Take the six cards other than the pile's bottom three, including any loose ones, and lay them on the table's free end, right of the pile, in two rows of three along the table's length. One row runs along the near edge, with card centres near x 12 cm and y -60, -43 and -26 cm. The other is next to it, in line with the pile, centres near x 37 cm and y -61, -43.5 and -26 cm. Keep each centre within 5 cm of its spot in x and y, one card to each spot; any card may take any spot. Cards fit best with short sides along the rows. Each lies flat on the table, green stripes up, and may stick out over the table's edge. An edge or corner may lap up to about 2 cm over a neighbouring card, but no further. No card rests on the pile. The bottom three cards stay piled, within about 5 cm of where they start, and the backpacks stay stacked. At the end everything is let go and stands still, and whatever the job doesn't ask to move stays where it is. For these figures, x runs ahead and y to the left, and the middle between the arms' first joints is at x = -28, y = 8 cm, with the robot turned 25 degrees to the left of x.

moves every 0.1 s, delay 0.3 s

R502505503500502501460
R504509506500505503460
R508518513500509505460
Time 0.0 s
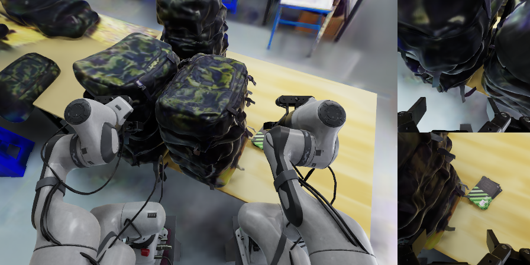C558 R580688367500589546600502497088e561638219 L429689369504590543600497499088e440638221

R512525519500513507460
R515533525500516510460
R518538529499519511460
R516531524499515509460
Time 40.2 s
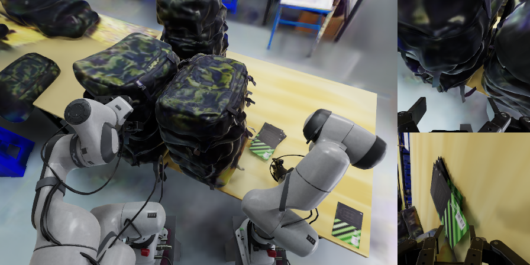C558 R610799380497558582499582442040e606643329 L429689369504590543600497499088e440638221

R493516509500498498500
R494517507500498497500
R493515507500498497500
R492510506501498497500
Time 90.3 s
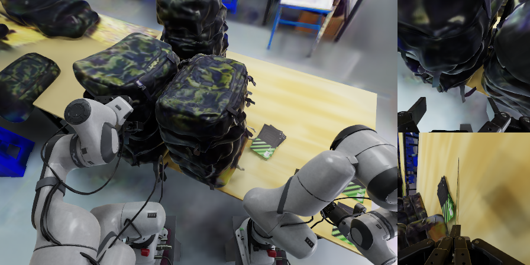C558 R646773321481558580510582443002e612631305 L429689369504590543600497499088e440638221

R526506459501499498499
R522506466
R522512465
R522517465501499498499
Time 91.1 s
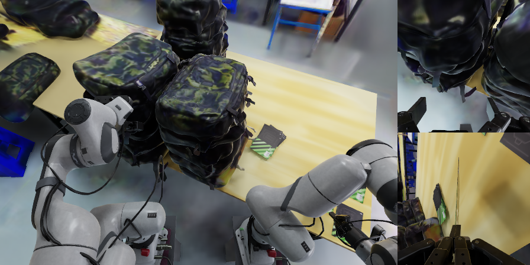C558 R658774300484557580509582443002e622639299 L429689369504590543600497499088e440638221

R510542493501497498499
R512546492502498497499
R514538494502499497499
R514541491502500497499
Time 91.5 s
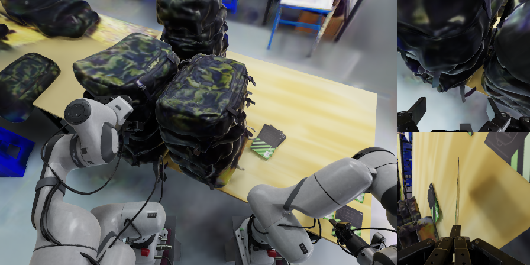C558 R659781294483558579509581442002e629646297 L429689369504590543600497499088e440638221

R514545488501500497498
R514542490500500496498
R513544492500500496498
R512543495500500497497
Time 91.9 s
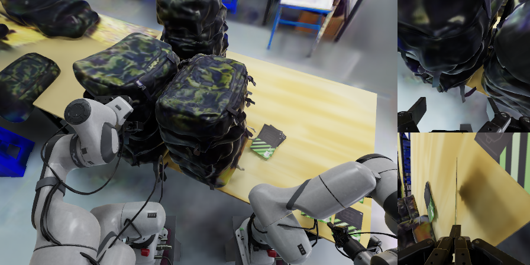C558 R659789291481557580509582444002e634653296 L429689369504590543600497499088e440638221

R512542496500500497497
R512537498500500497496e512528489
R511534499500500497496e511525489
R511531499500500496496
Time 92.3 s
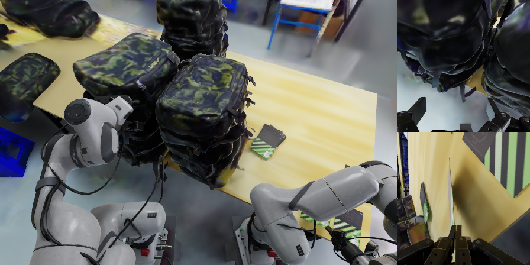C558 R660796288482557580509582444004e638660293 L429689369504590543600497499088e440638221

R511530499499500496496
R511530499499500496495
R511530499498501496495
R511530499498501496495
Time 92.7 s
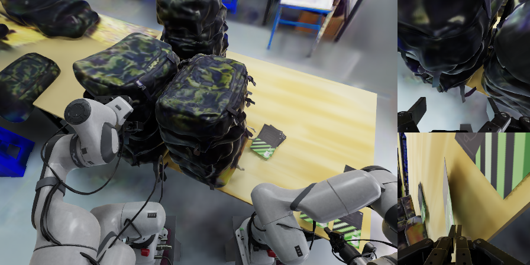C558 R660801287481556581509583445005e640665291 L429689369504590543600497499088e440638221

R511529499498501496495
R511526499498501496495
R511524500498501496495
R511522500498501496495
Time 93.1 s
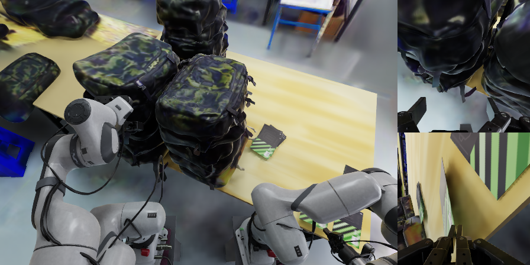C558 R660804287481555581509583445006e641667290 L429689369504590543600497499088e440638221

R511520500498501496495
R511519501498501496495
R511519501499501496495
R510517500499501496494
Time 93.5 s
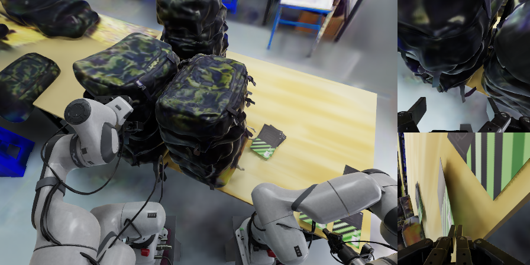C558 R660805287481556581508583445006e642669290 L429689369504590543600497499088e440638221

R507513499499501497494
R504507498
R503502498
R502498499
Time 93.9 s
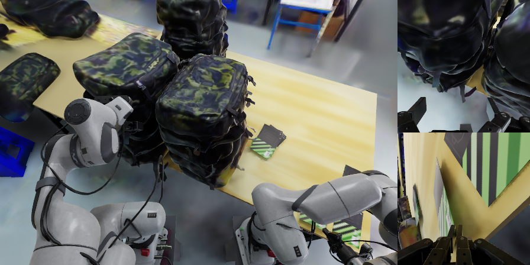C558 R662809287483556581511583445007e642670290 L429689369504590543600497499088e440638221

R502497499
R501497499
R500497499
R500497499
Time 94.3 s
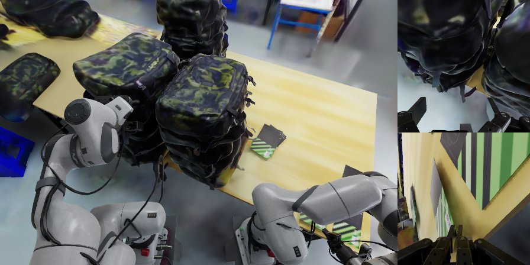C558 R663811287483557581511582444007e643672289 L429689369504590543600497499088e440638221

R500497499
R500497499
R500497499
R500497500
R500495498500500500533
R500493496500500500533
R499491494500500501532
R499488496501500501523
R499487493502499501514
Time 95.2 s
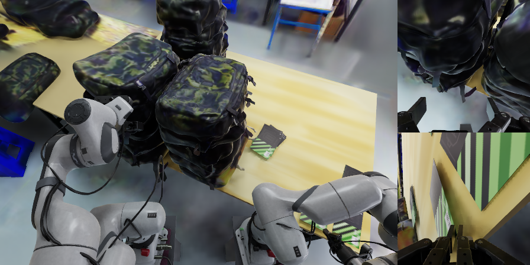C558 R663811286484558580512582443013e643672289 L429689369504590543600497499088e440638221

R499487491503499502506
R498485488503499502500
R497483487503498502500
R496473489504497503500
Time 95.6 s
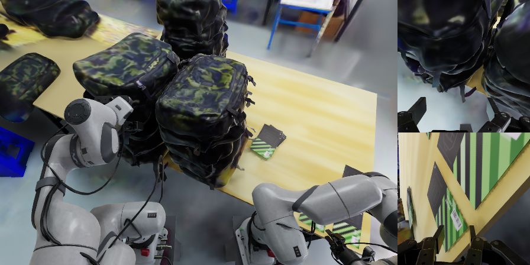C558 R665810283486560579512580442040e643671288 L429689369504590543600497499088e440638221

R496464493505497503500
R493455503505497503500
R490450511505498503500
R481456528505499503500
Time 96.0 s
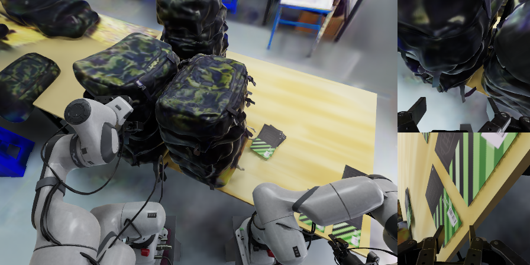C558 R666808277487561578512579440040e642669286 L429689369504590543600497499088e440638221

R472464542505499504500
R470473546505499504500e484467518
R468483549504499504500e484470519
R469489549502501503500
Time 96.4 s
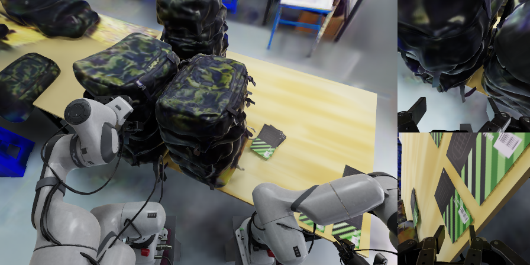C558 R667799277487560579513580441040e640663287 L429689369504590543600497499088e440638221

R470491552502502502500
R477492542502502501500
R477492543
R477492545
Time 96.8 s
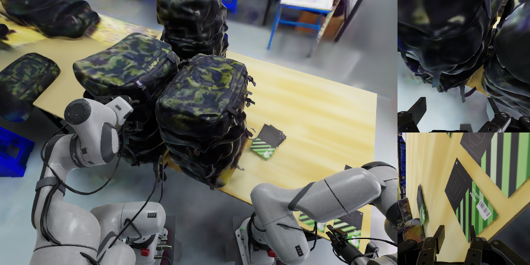C558 R659796288486559580511581442040e636656292 L429689369504590543600497499088e440638221

R475493549503501500500
R478493541
R477493542502501499500
R476493543
